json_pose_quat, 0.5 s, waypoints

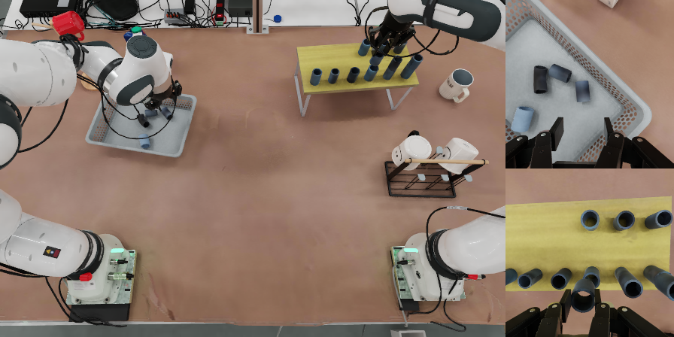R 591 -368 294, 2 3 -100, 6 -100 -3, 32. L 511 338 131, 18 12 -98, 57 -82 0, 54. Camera -91 18 1046, 36 1 -93, 0 -100 -1
{"right": {"position": [0.591, -0.368, 0.294], "rotation": [0.015, -0.999, -0.032, -0.010], "gripper": 0.032}, "left": {"position": [0.511, 0.338, 0.131], "rotation": [0.031, -0.949, -0.294, -0.105], "gripper": 0.054}}

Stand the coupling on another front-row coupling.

{"right": {"position": [0.591, -0.376, 0.281], "rotation": [0.001, -0.999, -0.036, -0.008], "gripper": 0.000}, "left": {"position": [0.520, 0.351, 0.076], "rotation": [0.042, -0.929, -0.346, -0.124]}}
